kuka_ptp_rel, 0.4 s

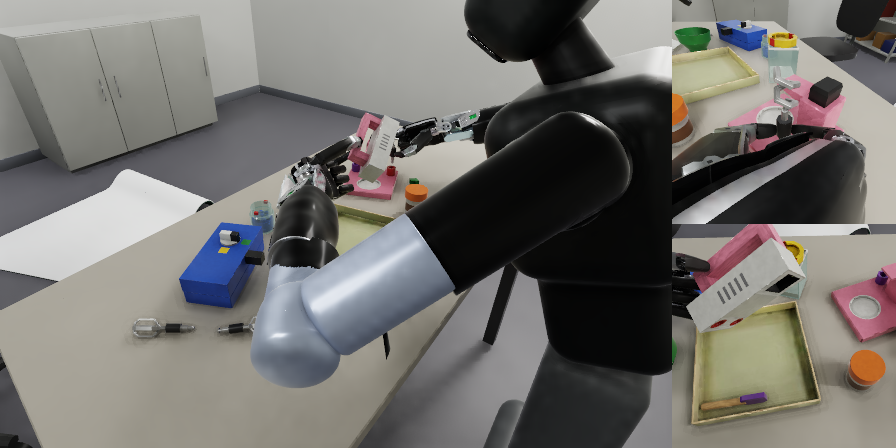R joints -39 -71 35 -92 -42 7 -3, 404 -249 77, 40 86 -31, 91 -40 5, 13, tips 1 32 140, -8 65 130, -10 40 76, -28 43 76, -45 48 72. L joints -56 50 -40 -104 94 33 -6, 327 44 211, -17 -96 21, 59 -27 -76, 21, tips -21 23 139, -11 61 126, 0 49 79, 16 48 69, 34 54 70. Camera -32 591 496, 49 -67 -56, -81 -59 0

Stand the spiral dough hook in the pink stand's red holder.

R: PTP_REL {A1 -0.23, A2 0.86, A3 0.29, A4 1.14, A5 0.33, A6 -0.33, A7 0.55}
R: GRIP(0.0)
L: GRIP(0.0)
